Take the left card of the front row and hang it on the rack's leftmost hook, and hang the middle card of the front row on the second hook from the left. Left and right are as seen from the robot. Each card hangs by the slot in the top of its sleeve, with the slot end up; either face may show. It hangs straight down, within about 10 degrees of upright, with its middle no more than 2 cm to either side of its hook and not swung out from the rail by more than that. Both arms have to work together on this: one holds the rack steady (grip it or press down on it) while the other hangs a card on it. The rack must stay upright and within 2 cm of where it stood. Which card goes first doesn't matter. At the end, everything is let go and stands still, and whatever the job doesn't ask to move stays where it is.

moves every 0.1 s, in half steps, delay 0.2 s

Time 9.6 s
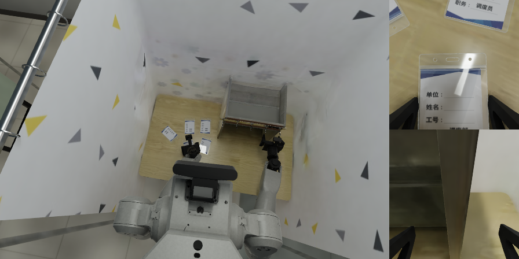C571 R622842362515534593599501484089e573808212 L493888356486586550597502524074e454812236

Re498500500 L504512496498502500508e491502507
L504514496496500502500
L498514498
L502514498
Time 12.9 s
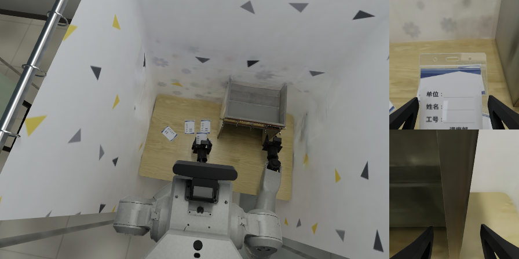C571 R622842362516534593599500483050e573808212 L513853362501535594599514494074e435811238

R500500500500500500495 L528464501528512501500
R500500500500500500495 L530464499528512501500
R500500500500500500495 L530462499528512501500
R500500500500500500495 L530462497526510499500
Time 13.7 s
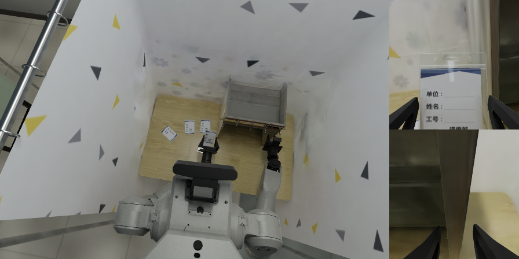C571 R622842362516534593599500483033e573808212 L527837360519494598597518483074e432811245

R500500500500500500495 L534456484525514493500
R500500500500500500495 L536454482523514491500
R500500500500500500495 L540452479523516491500
R500500500500500500495 L542446477521518490500
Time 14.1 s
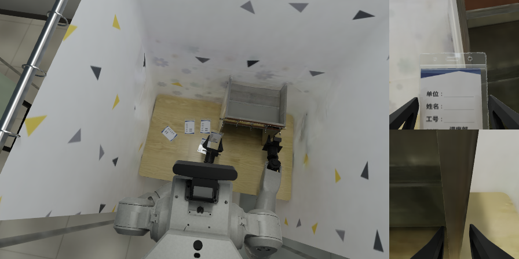C571 R622842362516534593599500483026e573808212 L534829357527475593596517476074e432811248

R500500500500500500495 L542444479517518488500e511502505
R500500500500500500495 L542442483511518491500e510502503
R500500500500500500495 L544442481507516491500
R500500500500500500495 L545440489499514492500
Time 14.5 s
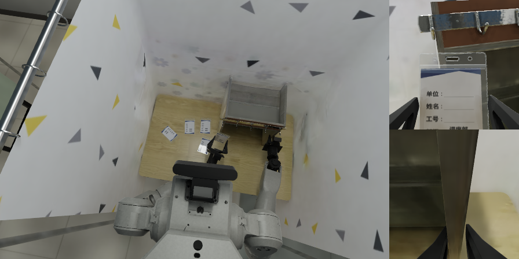C571 R622842362516534593599500483019e573808212 L541821353535463586594515468074e433811251

R500500500500500500495 L548438495493516495500
R500500500500500500495 L545438503486514498500
R502500500500500500495e500500500 L523460506490506499500e494498523
R502500500500500500495 L521464506486506500500
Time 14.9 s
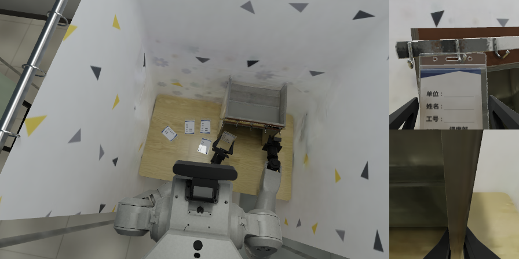C571 R622842362515534593599500484012e573808212 L551809350544463581589510456074e433811252

R500500500500500500495 L523470507480506502500
R500500500500500500508e500500500 L513476505486504500500e497498512
L509478505486502500500
L507488509486502502500
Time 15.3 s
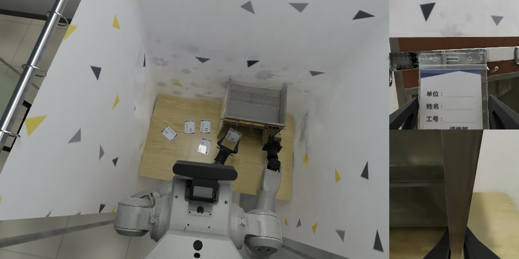C571 R622842362515534593599500484012e573808212 L556803351548472583587505451074e433811255

L506484503488502499500
L504496504
L503508510
L503512512
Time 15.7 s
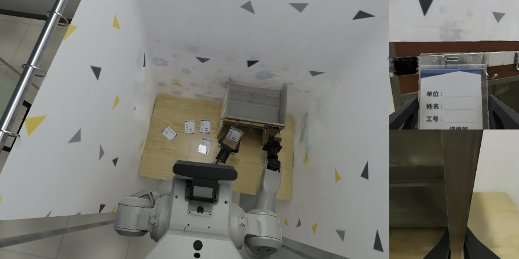C571 R622842362515534593599500484012e573808212 L557801351549479585586501450074e433811256

L503514512
L503502508
L502496504
L502496502
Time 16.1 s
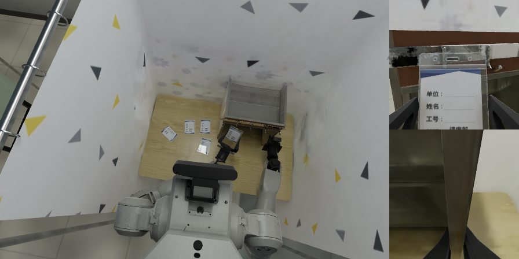C571 R622842362515534593599500484012e573808212 L557804353549481585587501450074e434811256

L502496502
hold
hold
hold
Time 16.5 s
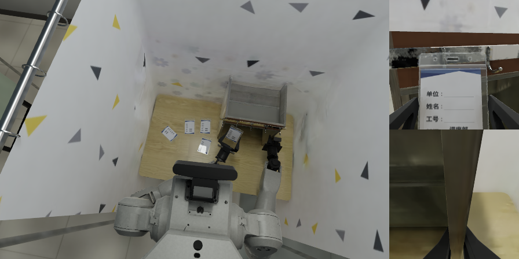C571 R622842362515534593599500484012e573808212 L557804353549481585587501450074e434811256

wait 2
R500500500500500500490 L501510506500500500490
L503520510
L504524514
L504522514
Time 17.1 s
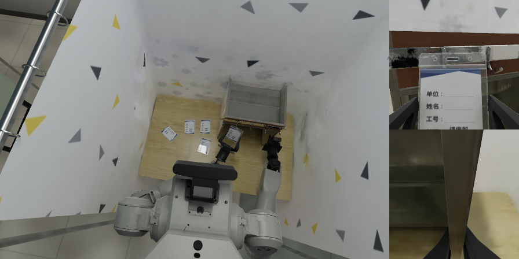C571 R622842362515534593599500484012e573808212 L558805354549480585586501450074e434811257

L503516510
L501512508
L501510506
L501512506
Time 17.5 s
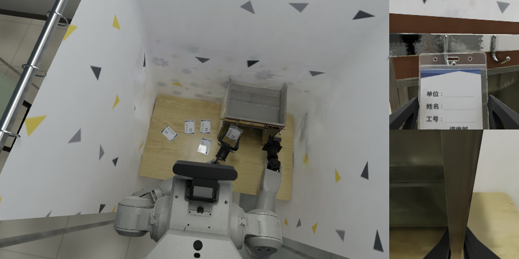C571 R622842362515534593599500484012e573808212 L558808356549480585587501450073e436811258

L501514506
L501516506
L501518510
L502520514
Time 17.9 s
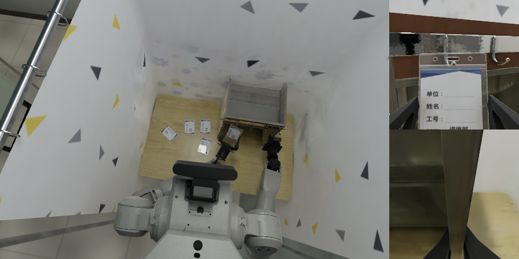C571 R622842362515534593599500484012e573808212 L558808356549478584586500449073e436811258

L500522516
L500524516
L499514510
L500508502
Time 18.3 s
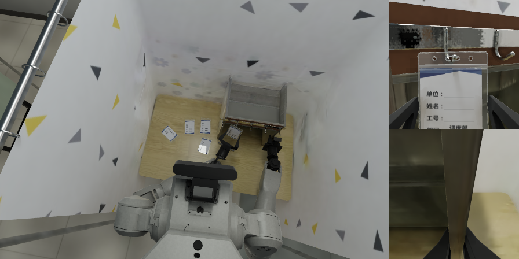C571 R622842362515534593599500484012e573808212 L559811358550479584586500449073e437811259

L500506500
L498506498
L500504498
L498506498
L500504500
hold
L500502500500500500517
L498504500500500500517
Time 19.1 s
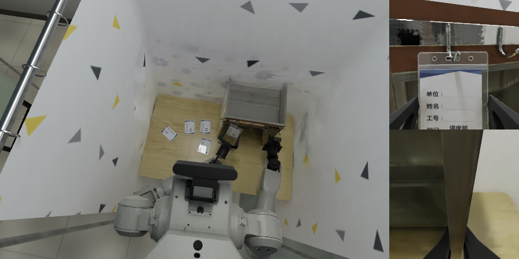C571 R622842362515534593599500484012e573808212 L559812359549479584586500450073e438811260

L500502500500500500513
hold
hold
hold
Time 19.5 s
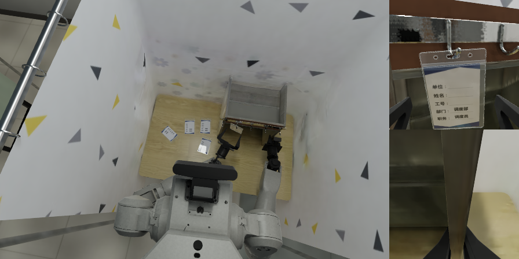C571 R622842362515534593599500484012e573808212 L559812360549480585586500450088e438811260

hold
L497496490
L496494480
L491494459
